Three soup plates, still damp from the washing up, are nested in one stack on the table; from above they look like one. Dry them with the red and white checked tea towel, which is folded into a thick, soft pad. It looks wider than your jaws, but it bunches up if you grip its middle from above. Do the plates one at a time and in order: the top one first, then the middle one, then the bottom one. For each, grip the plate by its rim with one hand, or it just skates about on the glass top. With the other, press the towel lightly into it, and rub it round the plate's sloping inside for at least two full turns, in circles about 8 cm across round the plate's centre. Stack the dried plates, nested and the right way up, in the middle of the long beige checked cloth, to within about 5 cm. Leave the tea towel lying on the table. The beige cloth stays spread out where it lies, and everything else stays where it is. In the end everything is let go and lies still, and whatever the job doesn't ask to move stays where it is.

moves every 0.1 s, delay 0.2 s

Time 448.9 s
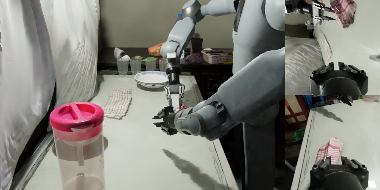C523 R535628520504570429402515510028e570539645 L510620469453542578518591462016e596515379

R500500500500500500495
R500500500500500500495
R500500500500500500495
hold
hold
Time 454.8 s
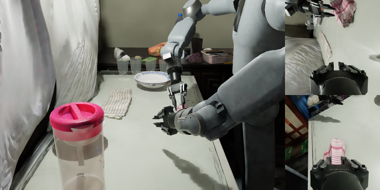C523 R539626520508565425411538524026e571538647 L510620469453542578518591462016e596515379

R502501500503500510500
R501501500504500513500
R503501500504500513495
R504501501504500512495
R504502501505500512494
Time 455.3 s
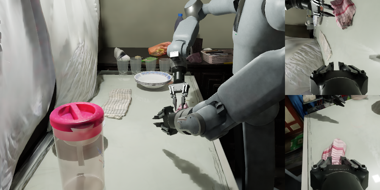C523 R538626519493569428405517526024e573538648 L510620469453542578518591462016e596515379

R504503501505500512500
R505503501504500512500
R505504502505500512500
R505504502503500506500
R505504501
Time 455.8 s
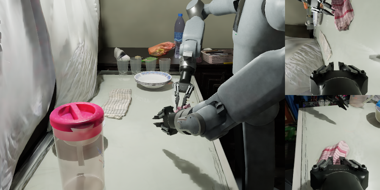C523 R539626519475571434404491527019e575538649 L510620469453542578518591462016e596515379

R502503501
R501502501
R501502501
R501502501
R501502501
R501502501
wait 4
R493502501
R486503502
R478502504
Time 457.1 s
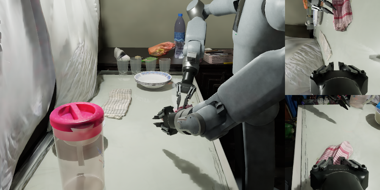C523 R540627519475571434404491526019e575539649 L510620469453542578518591462016e596515379

R475502506
R474501506
R475500506
R475500506
R474500506
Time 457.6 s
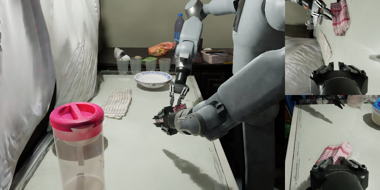C523 R531628520476571434404492526019e573538648 L510620469453542578518591462016e596515379

R475500505
R475500505
R475500505
R475500506
R475500506
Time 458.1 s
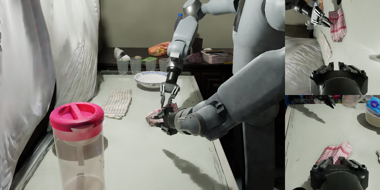C523 R521628522476571434404492526019e570537646 L510620469453542578518591462016e596515379

R476500506
R477500505
R478500505
R485493504500506499500e504505501
R492485503499512498500e510506505
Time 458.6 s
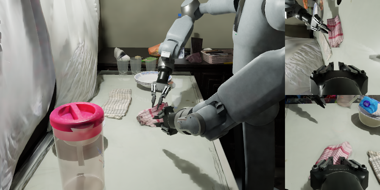C523 R510627524475571435404492528019e568537645 L510620469453542578518591462016e596515379

R500480498497514498500
R501476496497514498500
R504478499497513498540
R505479501497513498540
R506486501498509499540
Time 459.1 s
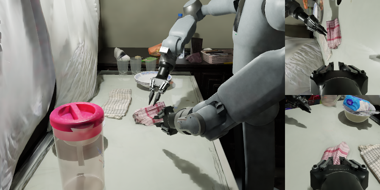C523 R509621526463572441413497550030e572538647 L510620469453542578518591462016e596515379

R504489499498505500540e501492503
R503492501498504500534e499490502
R501492502499504501521
R502492501499504500508
R501493498
